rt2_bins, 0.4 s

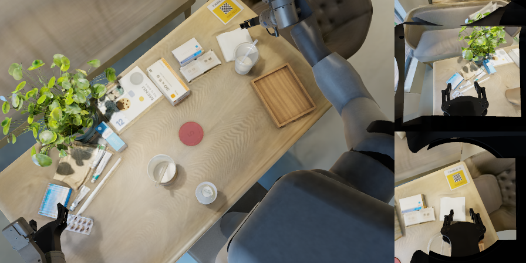R 452 -552 113, 45 -20 -87, -42 -91 -1, 52. L 463 325 232, 77 -23 -60, -27 -96 1, 72. Camera 178 48 1066, 16 -18 -97, -75 -66 0

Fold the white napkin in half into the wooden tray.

0 119 123 90 140 158 122 158 128 128 128 128 128 128 0
